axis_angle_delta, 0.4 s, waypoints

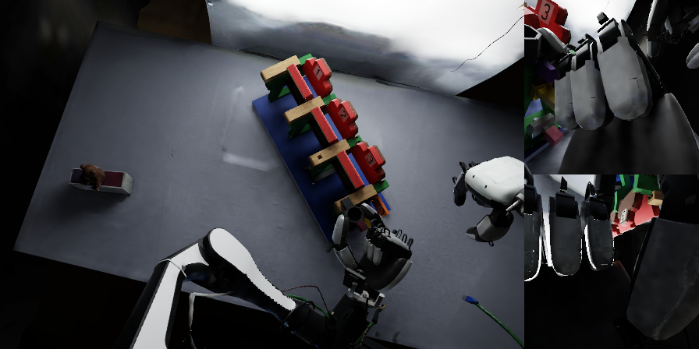R 384 -283 201, -42 46 -78, -89 -39 25, 45, tips 43 108 72, 47 37 78, 26 78 11, 41 75 -2, 54 74 -18. L 341 -89 169, 75 65 -14, 66 -75 3, 29, tips 39 -98 75, 40 -43 78, 23 -72 15, 36 -75 1, 52 -72 -12. Camera 174 47 985, 24 6 -97, 25 -97 0

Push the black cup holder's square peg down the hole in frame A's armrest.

right position: 0.0 0.2 0.0; rotation: 0.38 0.38 0.84 0.2; gripper: 5.0; thumb: 0.0 -0.1 0.0; index: 0.0 0.0 0.0; middle: 0.0 0.0 0.0
left position: 0.1 0.0 -0.2; rotation: 0.43 0.89 -0.18 0.7; gripper: 4.5; thumb: 0.0 -0.3 0.1; index: 0.0 0.3 0.1
